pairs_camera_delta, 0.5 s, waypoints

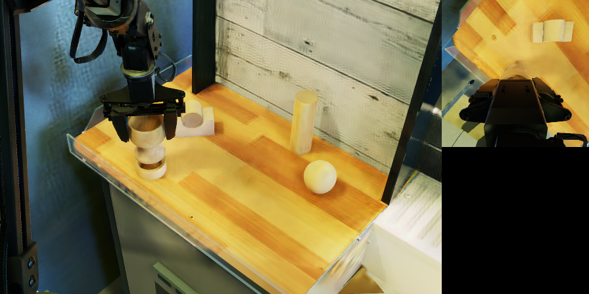R -93 -24 729, 1 69 72, 100 -6 4, 48. Camera 547, 0 -73 -68

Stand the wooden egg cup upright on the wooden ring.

position x=+0 y=+9 z=+2 rotation rx=-1.2 ry=-0.2 rz=+0.0 grip=-44
